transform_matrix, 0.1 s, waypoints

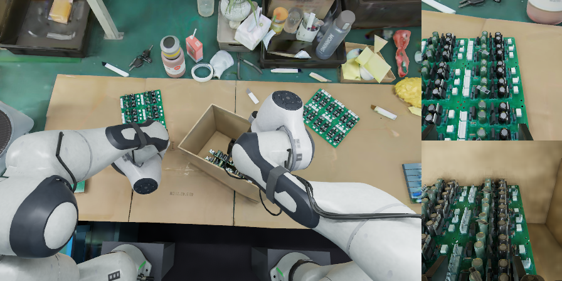R 345 -92 190, -24 15 -96, -46 -89 -3, 64. L 502 261 50, 72 17 -68, 23 -97 0, 79. Camera 164 7 1073, 28 1 -96, 4 -100 0
right matrix: 0.856 -0.456 -0.243 0.345 -0.430 -0.889 0.155 -0.092 -0.287 -0.028 -0.958 0.190; gripper: 0.064
left matrix: 0.658 0.232 0.716 0.502 0.157 -0.973 0.171 0.261 0.736 0.000 -0.677 0.050; gripper: 0.079

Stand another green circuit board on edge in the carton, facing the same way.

right matrix: 0.858 -0.449 -0.249 0.344 -0.424 -0.893 0.150 -0.094 -0.289 -0.023 -0.957 0.192; gripper: 0.025
left matrix: 0.658 0.241 0.713 0.502 0.157 -0.970 0.183 0.261 0.736 -0.008 -0.677 0.051; gripper: 0.078
